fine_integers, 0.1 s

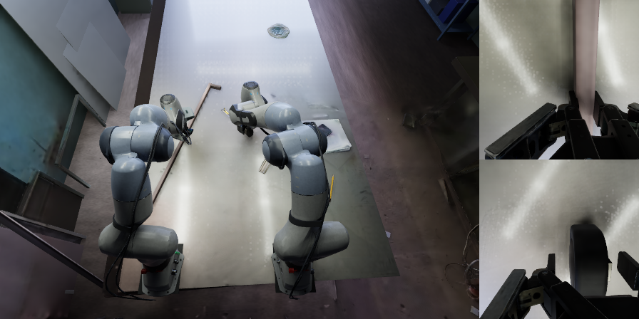R 684 -102 39, 0 -1 -100, -65 76 -1, 68. L 656 256 19, 12 -4 -99, 35 94 0, 20. Camera -190 -29 1216, 50 -2 -87, -1 -100 2
68365,-10239,3866,10829,-29490,101,6803,65647,25613,1861,5331,29716,-317,1972

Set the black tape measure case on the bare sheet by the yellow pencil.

68365,-10239,3866,10817,-29485,107,2790,65356,25626,1741,5452,29771,-341,4979
